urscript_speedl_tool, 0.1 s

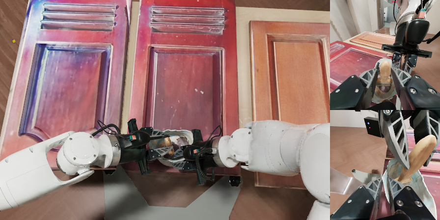R 32 875 116, -71 71 -6, -7 1 100, 8. L 3 819 158, 82 54 20, 28 -6 -96, 27. Camera 1001, 0 96 29, 100 0 0

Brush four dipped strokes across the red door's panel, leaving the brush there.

speedl(in_tool([0.000, 0.000, 0.000, 0.00, 0.00, 0.00]), a=5) # right
rq_move(241) # right
speedl(in_tool([0.003, -0.007, 0.002, 0.00, 0.00, 0.00]), a=5) # left
rq_move(255) # left
